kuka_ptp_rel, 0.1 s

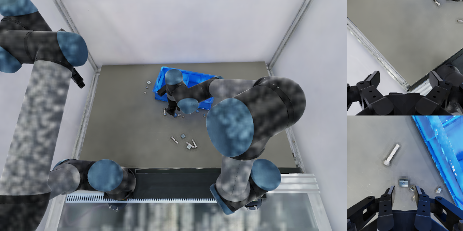R joints -153 -74 120 -136 -90 -18, 377 35 59, 0 0 -100, 71 -71 0, 35. L joints -185 -115 101 -76 -91 35, 314 409 415, 1 -2 -100, -64 -77 1, 85. Camera -150 12 967, 48 3 -88, 0 -100 -4

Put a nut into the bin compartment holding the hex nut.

R: PTP_REL {A1 -0.02, A2 -0.07, A3 -0.24, A4 0.25, A5 0.00, A6 -0.01}
R: GRIP(35.5)
